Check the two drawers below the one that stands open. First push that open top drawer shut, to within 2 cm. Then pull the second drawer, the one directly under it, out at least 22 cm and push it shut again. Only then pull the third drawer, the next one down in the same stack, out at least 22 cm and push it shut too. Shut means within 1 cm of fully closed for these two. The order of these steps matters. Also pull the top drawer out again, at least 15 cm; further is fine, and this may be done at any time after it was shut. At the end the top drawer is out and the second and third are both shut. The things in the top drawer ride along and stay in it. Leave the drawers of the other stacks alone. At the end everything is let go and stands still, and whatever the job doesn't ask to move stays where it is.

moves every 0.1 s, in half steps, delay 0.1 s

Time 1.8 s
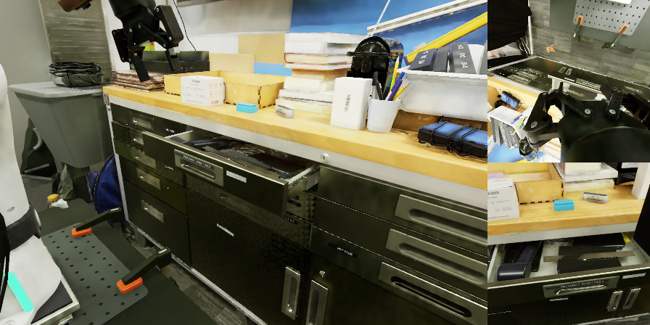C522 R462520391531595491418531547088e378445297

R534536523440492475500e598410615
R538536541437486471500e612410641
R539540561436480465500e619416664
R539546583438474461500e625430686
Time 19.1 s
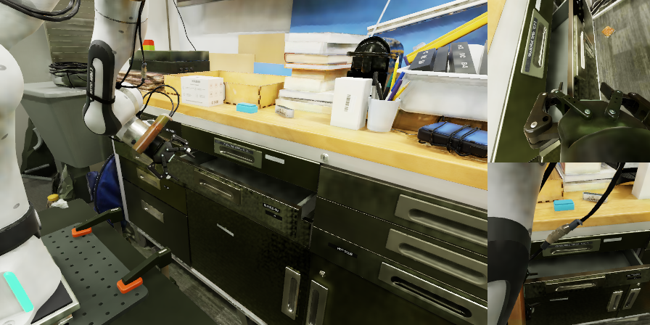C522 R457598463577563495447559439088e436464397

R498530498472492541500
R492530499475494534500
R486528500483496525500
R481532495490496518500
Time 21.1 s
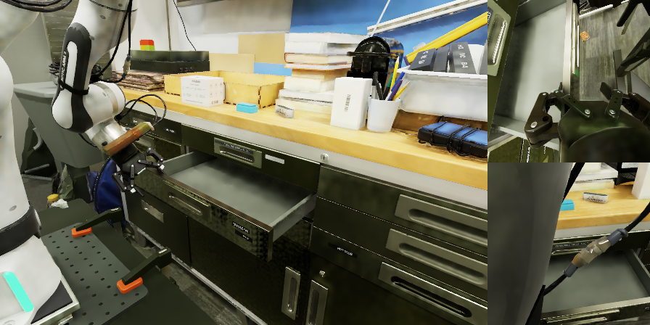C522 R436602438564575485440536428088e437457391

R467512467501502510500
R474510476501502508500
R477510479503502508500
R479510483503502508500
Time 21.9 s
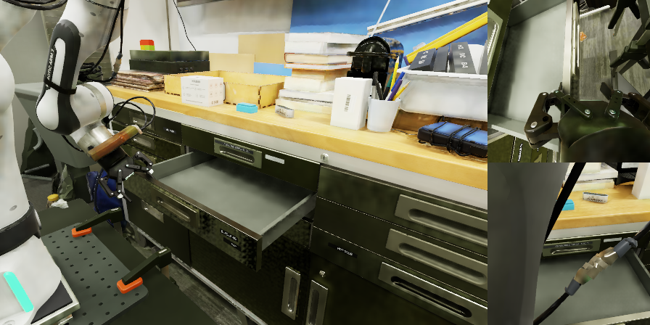C522 R431603431564575485441536428088e435455390

R484510488501502508500
R489510494503504508500
R489510496503504508500
R491510497503504508500
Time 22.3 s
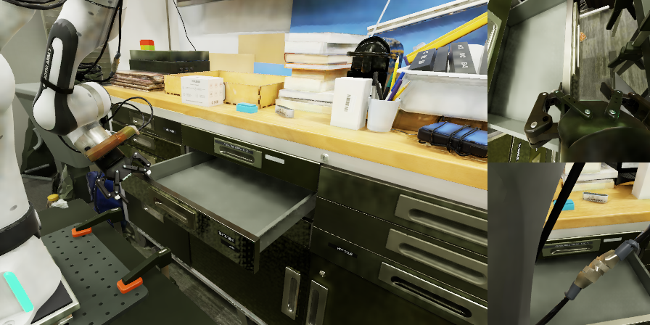C522 R430603430564576485441536428088e435455390

R491510497501502508500
R494508499501502506500
R496508499
R498508500
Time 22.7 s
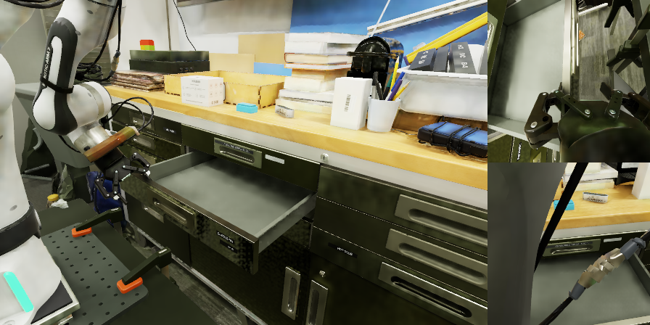C522 R429603430562577485439535429088e434454389

R498506500
R500504500
hold
hold
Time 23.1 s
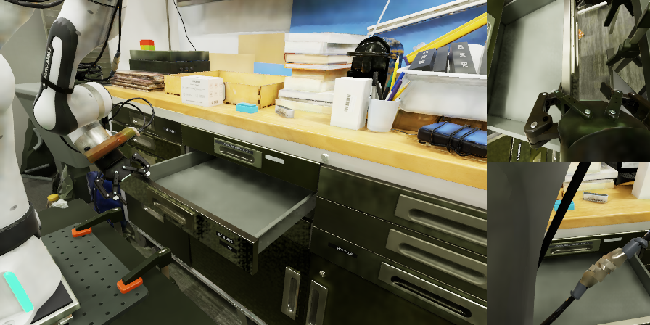C522 R429604430561578485438535429088e435454389

hold
R515486518
R530470536
R546454552
R559438570
R557438572512498484500
R548444566522498470500
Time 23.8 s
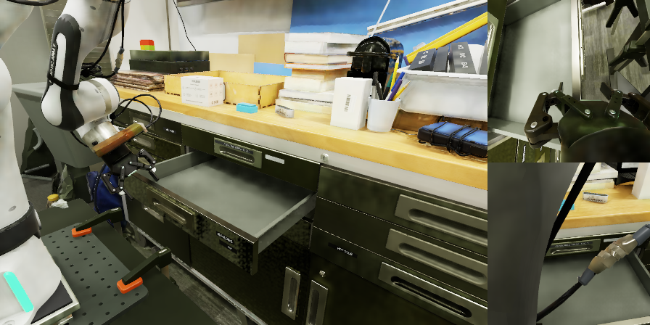C522 R434600435560578484436535431088e435453388

R538452555528498459500
R536458551535500450500
R538460555538502446500
R541462559538504446500
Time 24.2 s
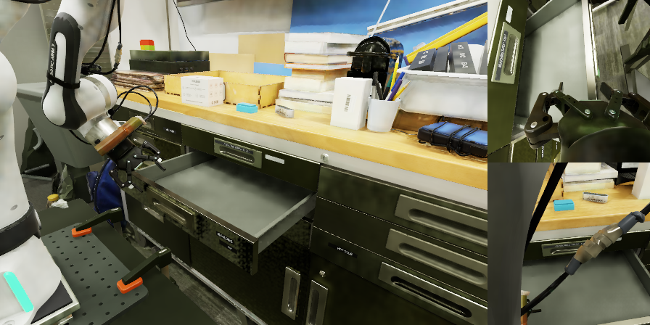C522 R438596438570570492442551437088e432452388

R554468577540504445500
R571468599542506445500
R586472617541506447500
R593474626539506452500
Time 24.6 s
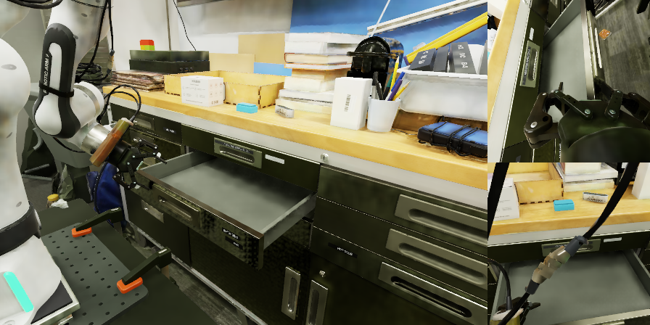C522 R442593442584554500453572449088e426456393

R586478617534506459500
R582480613533506461500
R579482610533508461500
R570482603531506461500
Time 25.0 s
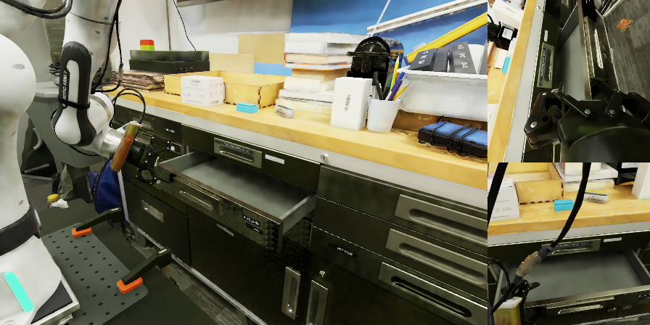C522 R454591455592538504466587464088e425464400

R570484605534506459500
R572486607536508456500
R563488598533506461500
R561488596534508459500
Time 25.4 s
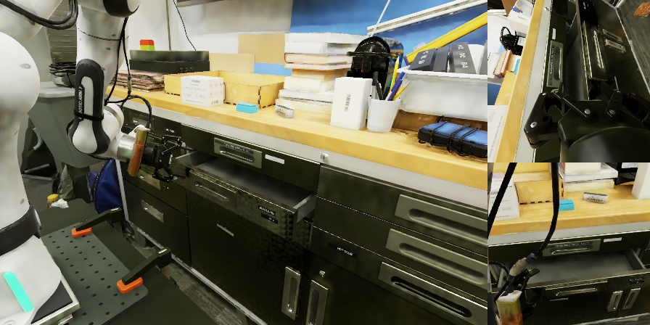C522 R461591464597526504476594476088e424472405

R558488592538508458500
R544488576531508463500
R534490568535508460500
R527490559538510458500
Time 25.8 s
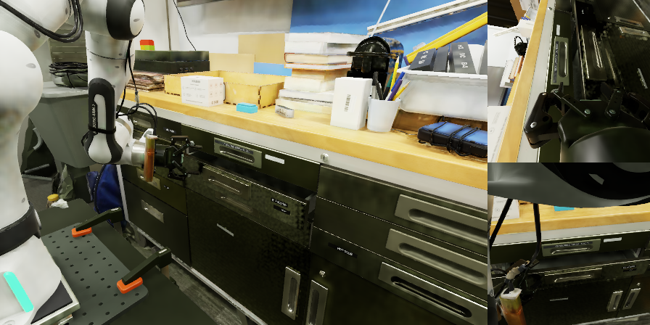C522 R469591472599512503489599491088e422483410

R522490553539508460500
R520494550535506462500
R520492550524504470500
R521488547517502477500
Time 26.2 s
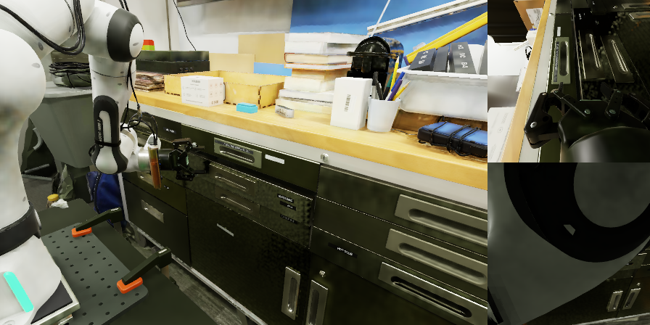C522 R472592476600499499502600506088e419494413

R521484547511502482500
R521480545508500485500
R516478538506500487500
R514478538504500487500
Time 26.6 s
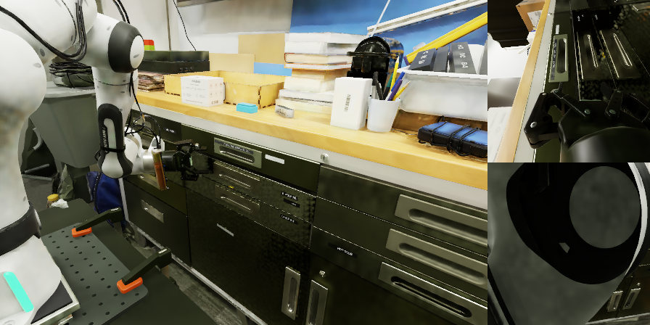C522 R474593479600495498505599510088e419499414

R516478538502500488500
R516478540502498488500
R521478543502498488500
R520478541502498488500
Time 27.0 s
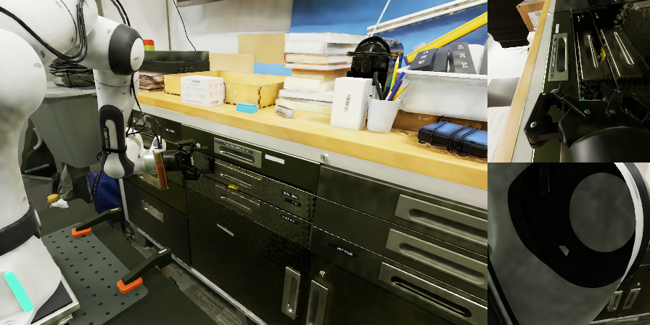C522 R474593480600495497505599510088e419500414

R520478541504498489500
R520478541504498489500
R520478541504498489500
R520476541504498489500
R520478541504498489500
R520478541504498489500
R520478541504498489500
R498478516506498489460
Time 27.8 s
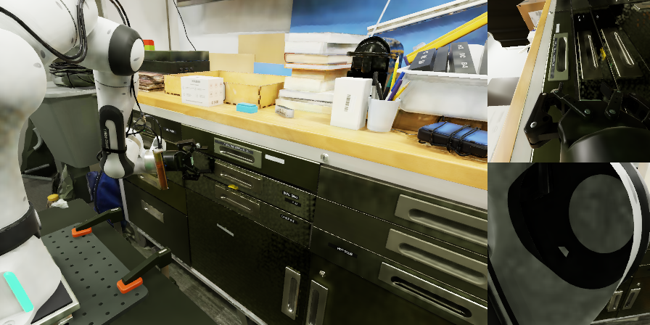C522 R474593480600495497506599509088e418500415

R476478489506498489460
R466488463506500489460
R460498435504502489460
R483532416501508492470
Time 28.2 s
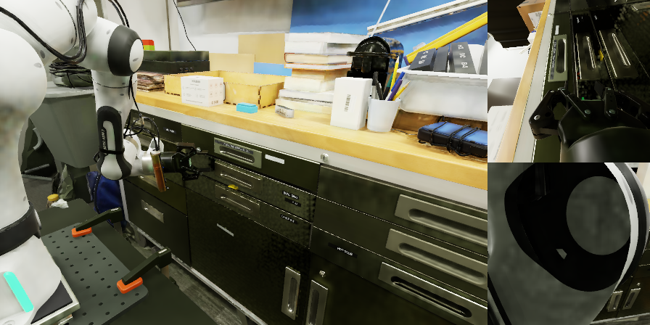C522 R472595478600494497506599511061e418501415

R508560406499512494479
R542584415499518496488
R567602423499520496500
R586604451499520496500
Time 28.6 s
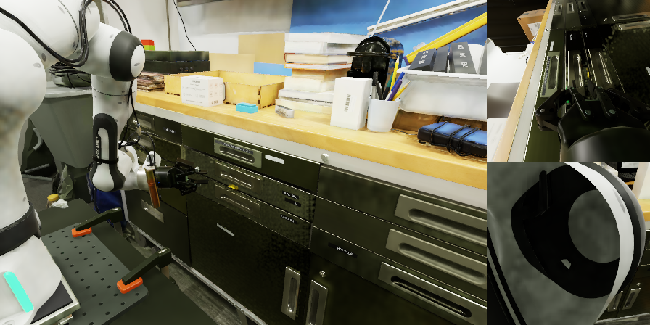C522 R473605464600495493505600508035e419505415

R596602478502520498500
R580570510502516498500
R562540533501510496500
R534514539501506494500
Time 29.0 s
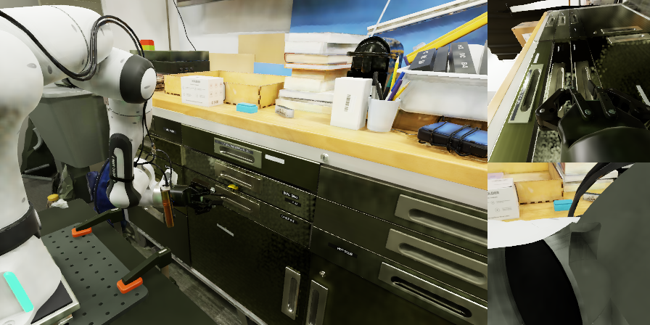C522 R487620458599497483504600508035e425516414

R515500536499502494500
R506496527499500494500
R503496520499500494500
R503496518497500494500
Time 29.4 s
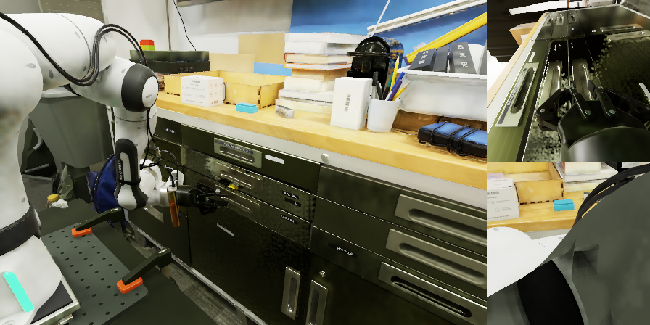C522 R488621460598498482504600509035e425520413

R500496516497498494500
R500494514497498494500
R499494508499500494500
R498492502
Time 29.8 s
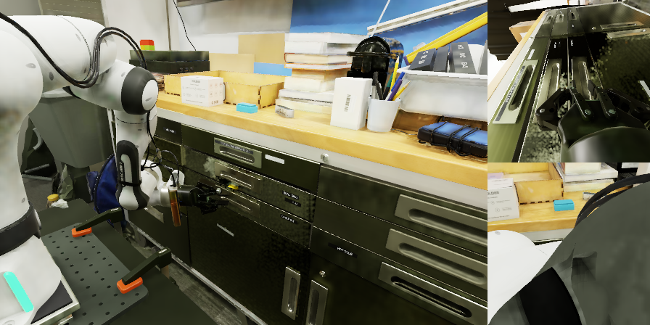C522 R489622462599497483505600508035e425522413

R498492498
R498494498
R500496498
hold
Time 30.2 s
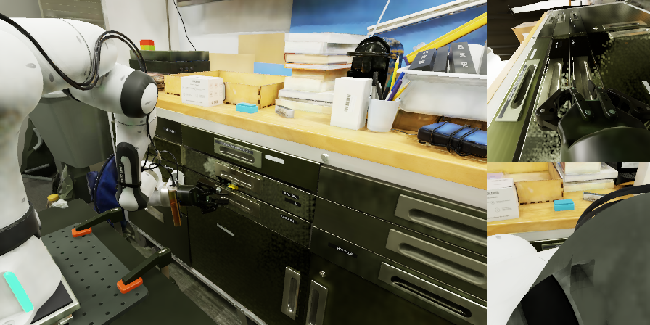C522 R489621462598495482507599508035e425523413

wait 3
R505498503
R507498509
R512500512
R514500514
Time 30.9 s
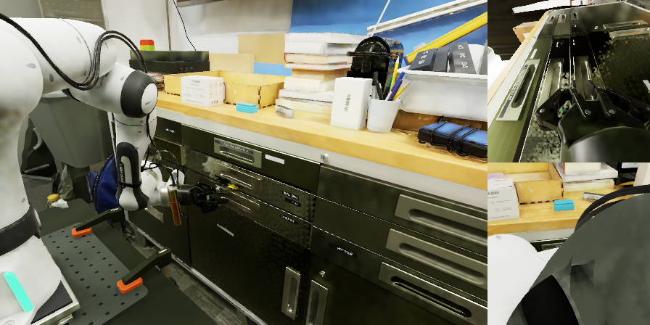C522 R489620463598494483507599508035e425523413

R516500514
R518502513
R520502515
R522502515
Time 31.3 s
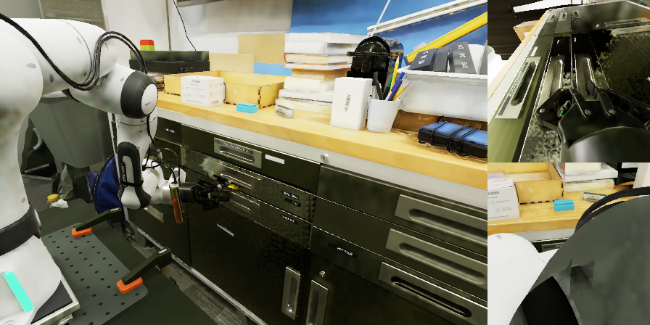C522 R490619465598494482508599508035e425524413

R523502517
R525500519
R528498522
R530496524
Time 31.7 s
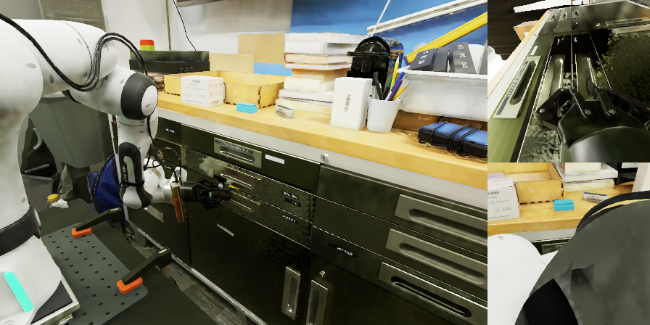C522 R491619465598494482508599508035e425524413

R500500500500500500500
hold
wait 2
R502500502500500500465
R505500505500500500465
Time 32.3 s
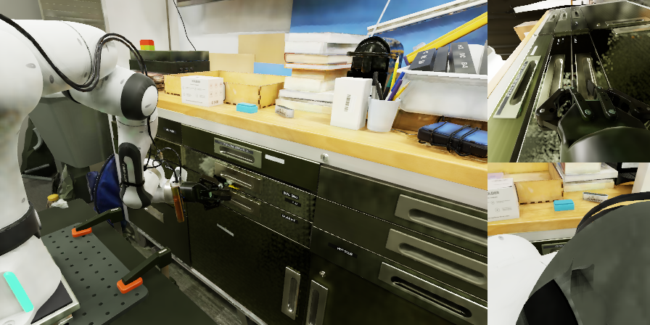C522 R491619465598494482508599508034e425524413

R505500505500500500468
R505496505500500500477
R505496507500500500478
R505496507500500500478
R505496507500500500478
R505496507
R505496507
R505496507
R507496503
R506498497500498502490
R499494490
R491492481
R479490467
R467490452
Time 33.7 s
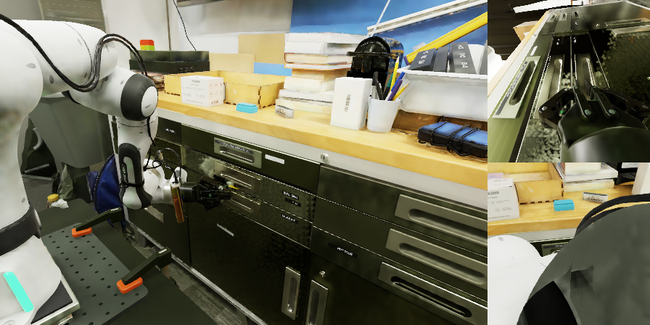C522 R490619465598494482508599507022e425524413

R455490440
R450490433
R447490431
R457490442
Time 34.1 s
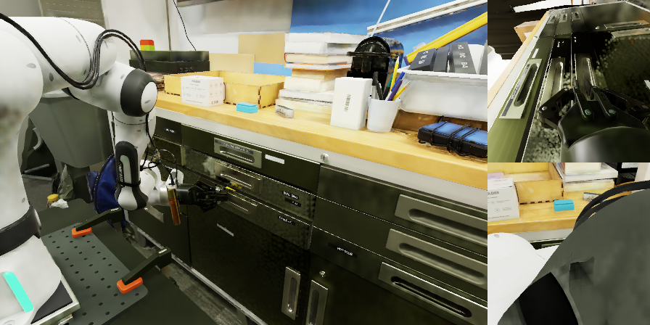C522 R487619462598494483508599507022e424522413

R462490445
R464490451
R467490452
R467490452
